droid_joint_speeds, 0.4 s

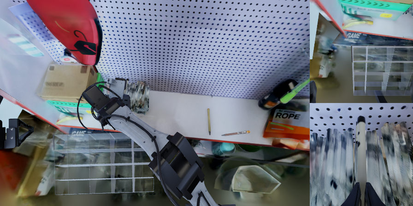R joints 45 131 112 -36 38 42, 470 94 118, 75 -12 -65, -16 -99 0, 8. L joints 34 84 103 -87 15 31, 266 358 297, 45 -1 -89, 0 -100 1, 98. Camera 108 -30 706, 48 -2 -88, -5 -100 0

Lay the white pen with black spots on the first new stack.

[-0.01, 0.04, -0.09, 0.13, 0.00, -0.01, 1.00, 0.00, 0.00, 0.00, 0.00, 0.00, 0.00, 0.00]
